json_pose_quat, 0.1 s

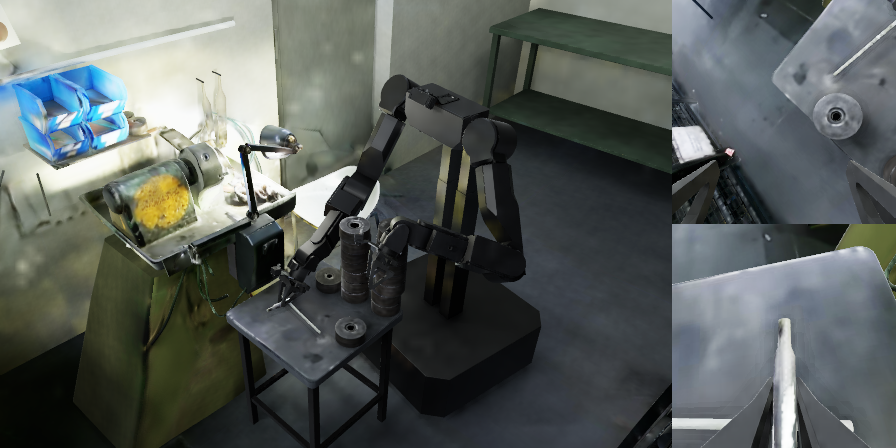R 590 -45 32, 65 11 -75, 6 -99 -9, 16. L 446 234 256, 59 1 -81, -50 -77 -38, 99. Camera 1242 1261 1332, -45 -69 -56, -83 55 0
{"right": {"position": [0.590, -0.045, 0.032], "rotation": [0.055, -0.935, -0.011, -0.350], "gripper": 0.016}, "left": {"position": [0.446, 0.234, 0.256], "rotation": [0.111, -0.896, 0.317, -0.291], "gripper": 0.099}}

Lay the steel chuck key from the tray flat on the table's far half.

{"right": {"position": [0.589, -0.042, 0.019], "rotation": [0.054, -0.938, -0.006, -0.341], "gripper": 0.000}}
